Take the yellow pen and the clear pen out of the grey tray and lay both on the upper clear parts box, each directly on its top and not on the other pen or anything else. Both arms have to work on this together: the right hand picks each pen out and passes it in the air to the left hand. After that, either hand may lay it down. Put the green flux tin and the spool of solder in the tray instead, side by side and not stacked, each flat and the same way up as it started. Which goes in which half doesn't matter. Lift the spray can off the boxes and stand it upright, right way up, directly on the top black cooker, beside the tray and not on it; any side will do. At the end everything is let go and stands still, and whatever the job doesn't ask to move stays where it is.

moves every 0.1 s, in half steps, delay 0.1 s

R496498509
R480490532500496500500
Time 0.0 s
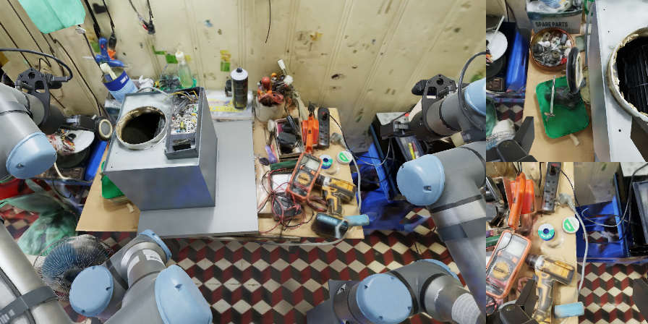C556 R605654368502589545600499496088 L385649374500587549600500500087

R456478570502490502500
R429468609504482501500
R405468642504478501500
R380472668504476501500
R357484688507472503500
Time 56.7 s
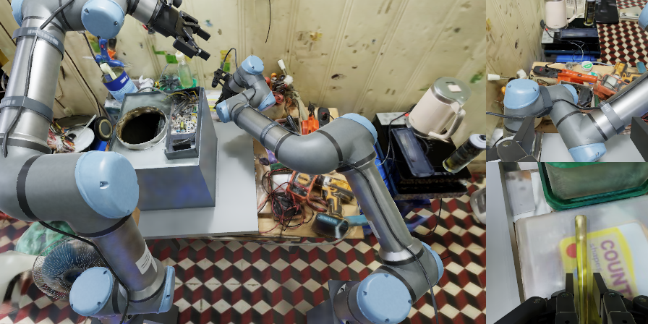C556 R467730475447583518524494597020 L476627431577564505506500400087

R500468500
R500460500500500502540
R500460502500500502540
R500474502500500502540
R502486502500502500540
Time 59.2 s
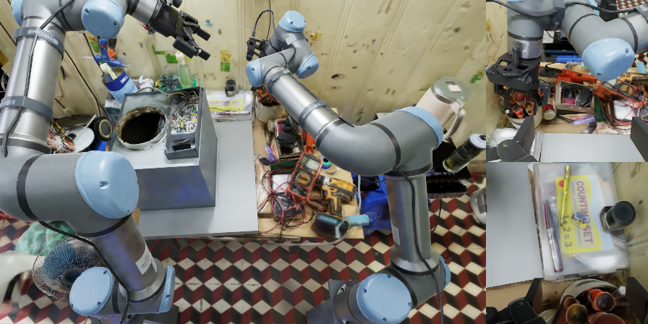C556 R514689467464591519511484598078 L476627431577564505506500400087

R582448462500494490500
R520492490
hold
hold
hold
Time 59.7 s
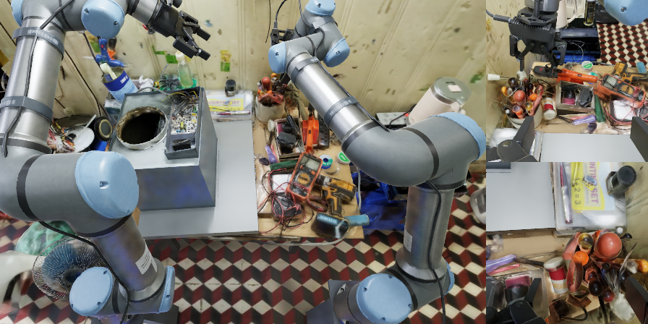C556 R531678459470594518506483598078 L476627431577564505506500400087

R512510500
R548540495501496494500
R599580485499490486500
R649618469500484478500
R683644446497478474500
R702660418495476473500
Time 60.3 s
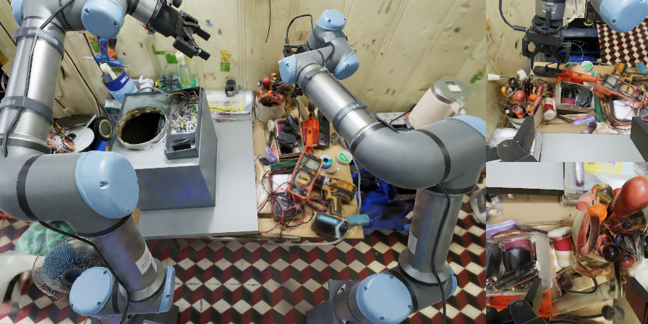C556 R550694456477596516497483599078 L476627431577564505506500400087

R709664392491474473500
R704658373487474474500
R685642362486474478500
R655618366486476482500
R617588386489482488500
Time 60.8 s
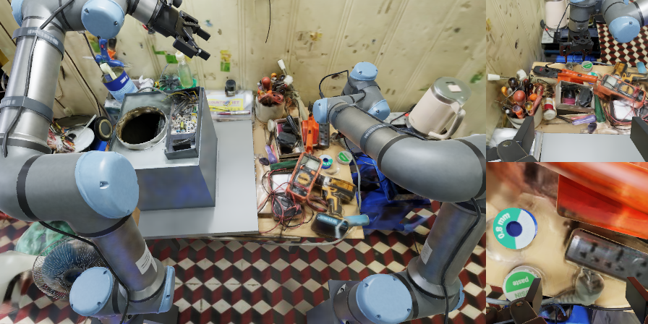C556 R594729430495600505475494597078 L476627431577564505506500400087

R571554425492488491500
R532524465497494496500
R509506492
hold
hold
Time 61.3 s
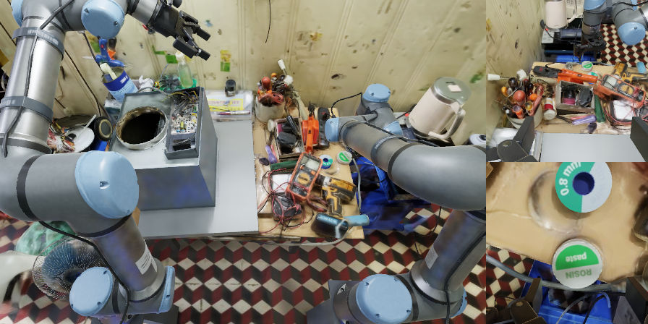C556 R607738417499600500468499595078 L476627431577564505506500400087

hold
R498510498
R495522495
R492532491
R492536491
R495532495
R497530496
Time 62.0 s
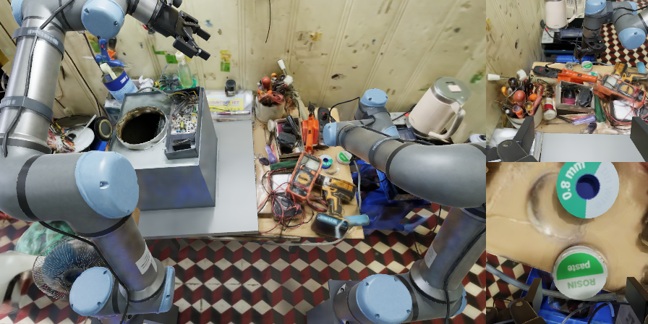C556 R606743416499600501468499595078 L476627431577564505506500400087

R500526498
R500526498
R500526500
R500526498
R500522498
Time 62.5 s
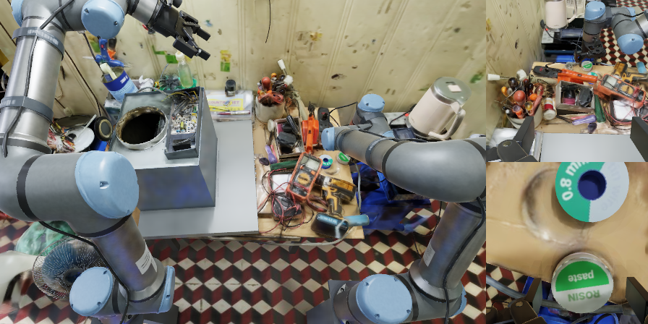C556 R605748416499600501468499595078 L476627431577564505506500400087

R500516498
R500510500498500500488
R500508498498500500488
R500504498498500500460
R500504500500500500460
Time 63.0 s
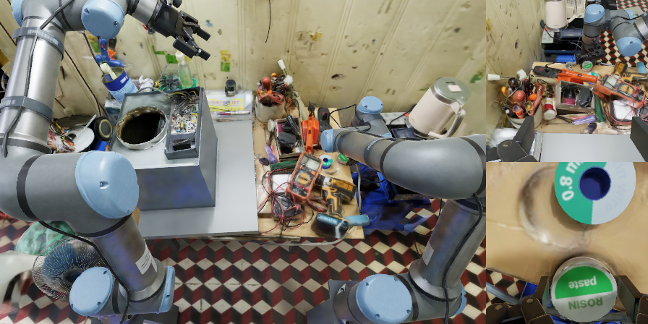C556 R605751416499600500468500595066 L476627431577564505506500400087

R500492500500500500460
R500480500500500500460
R500480498500500500460
R500476502500500500460
R500474502
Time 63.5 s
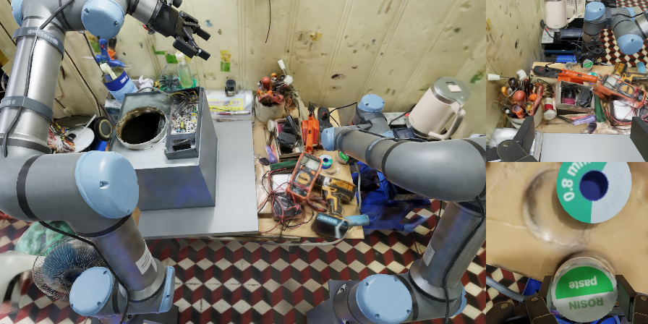C556 R605748415499600500468500595060 L476627431577564505506500400087

R500466500
R500466500
R500466500
R500466502
R500480502
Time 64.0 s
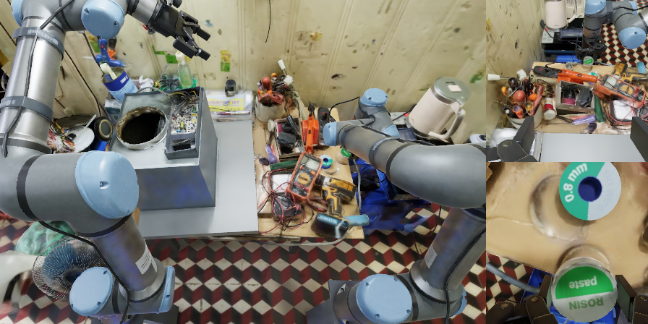C556 R605741415499600500468500595060 L476627431577564505506500400087

R500492502
hold
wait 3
R512500512500502500490
R550498537500506500490
R606498573500514500490
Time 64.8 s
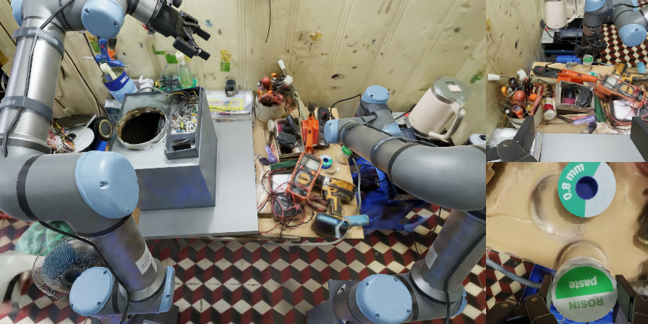C556 R607739417499600500469500595060 L476627431577564505506500400087

R665500596500518500490
R711504602500522500490
R743508588500522500490
R753514563500524500490
R739520537500522500490
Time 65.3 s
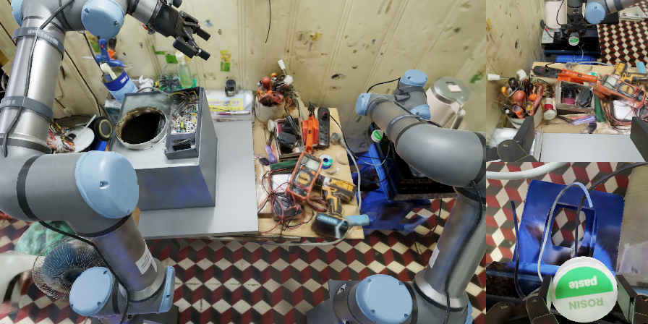C556 R649740437499600501483499599060 L476627431577564505506500400087

R700520514498518500490
R631514501498510500490
R558506497
R514504497
hold
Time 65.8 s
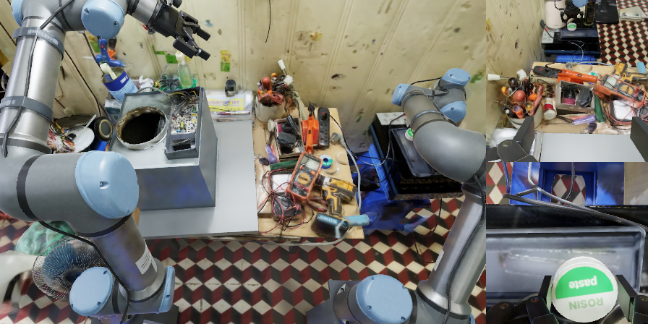C556 R682742440499600500493500600060 L476627431577564505506500400087

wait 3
R500510500
R498520500
R498530498
R497532496
R497532496
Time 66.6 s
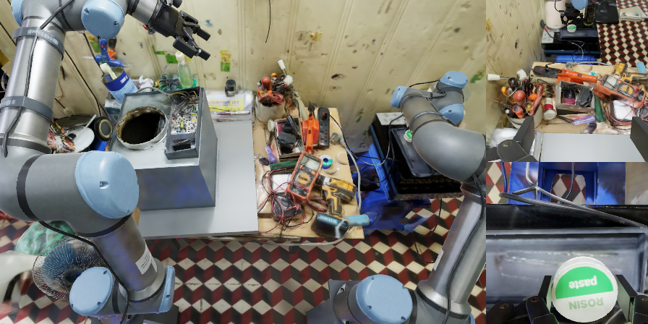C556 R682746440499600500493500600060 L476627431577564505506500400087

R496530499
R496532499
R496532499
R497524496
R497516496
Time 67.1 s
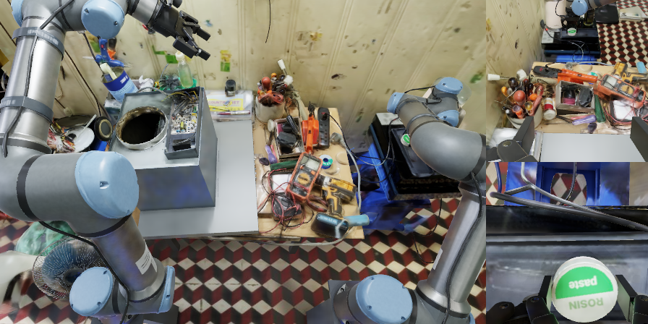C556 R682753440499600500493500600060 L476627431577564505506500400087

R498508498
R498506500
hold
hold
R498500500500500500514
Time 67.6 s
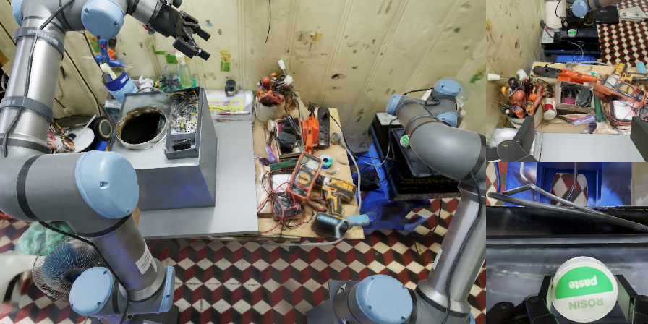C556 R682754439499600500493500600060 L476627431577564505506500400087

R500500500500500500514
R500488500500500500514
R500476500500500500508
R500464500
R500460502
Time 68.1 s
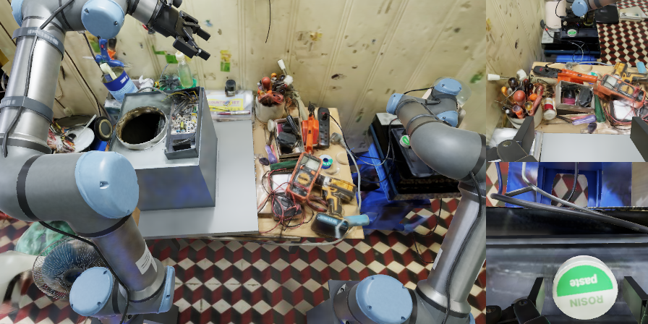C556 R681752439499600500493500600074 L476627431577564505506500400087

R500462500
R500462500
R500462500
R500460502
R500474502
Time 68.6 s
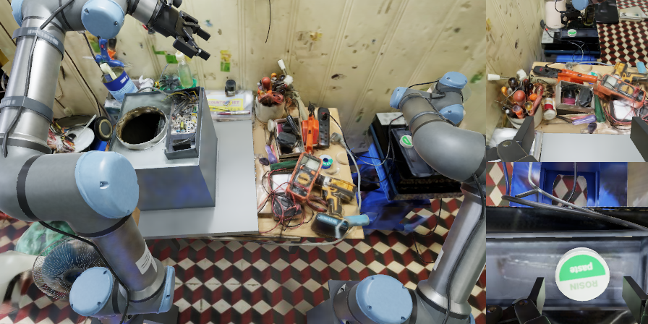C556 R681745439499600500493500600073 L476627431577564505506500400087

R500488502
hold
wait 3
R445482502502500502500
R325450501503500507500
R222424486505502515500
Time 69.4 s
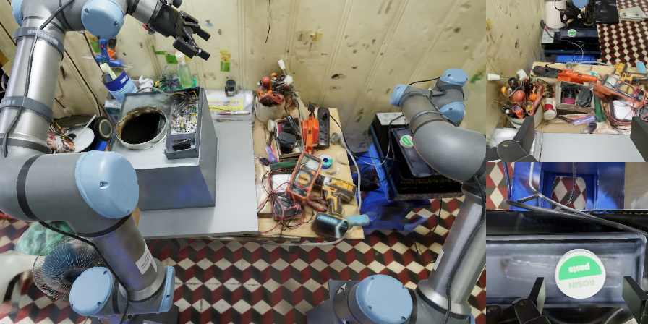C556 R676741439498600500493500600073 L476627431577564505506500400087

R293444485502500512500
R364464479502500508500
R451486491
R460490491
hold
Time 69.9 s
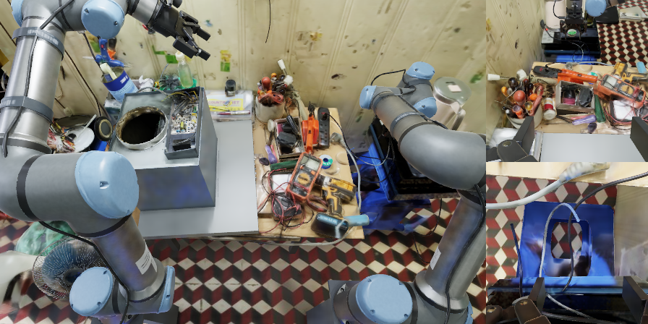C556 R639732436492600502493497600073 L476627431577564505506500400087

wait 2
R474502493500500502500
R405508473499502506500
R322516441498500513500
R268520406497500515500
R265524378497500517500
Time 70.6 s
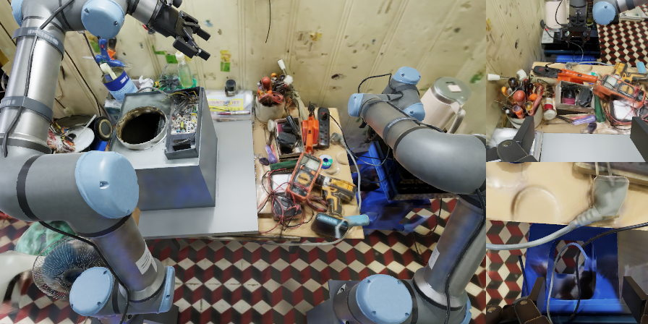C556 R619734430487599501494498600073 L476627431577564505506500400087

R303522375494500513500
R370516405496500511500
R442508454
R485502487
hold
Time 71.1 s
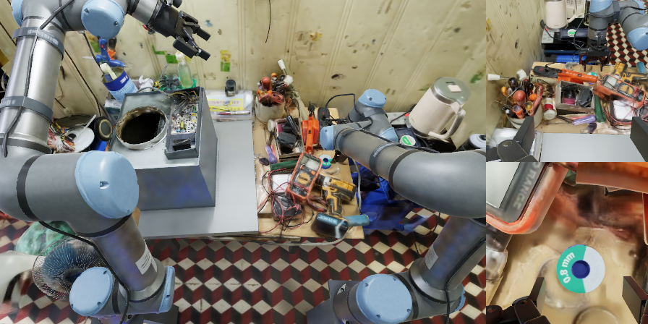C556 R586737410479598499494500600073 L476627431577564505506500400087

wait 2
R500510498
R496518499
R494526501
R494528499
R496530499
R494528499
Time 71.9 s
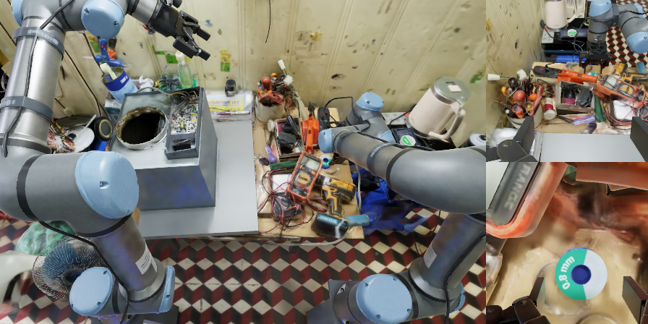C556 R585741410478598499494500600073 L476627431577564505506500400087

R494528499
R494528499
R494530499
R494528499
R496522499
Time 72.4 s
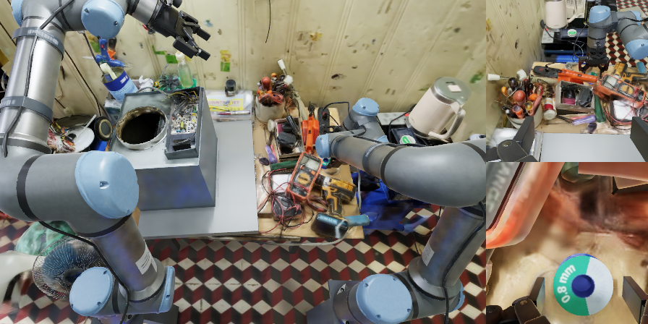C556 R584747410478598499494500600073 L476627431577564505506500400087

R498516498
R498510500500500500491
R500506498500500498491
R500504498500500498460
R500504498500500500460
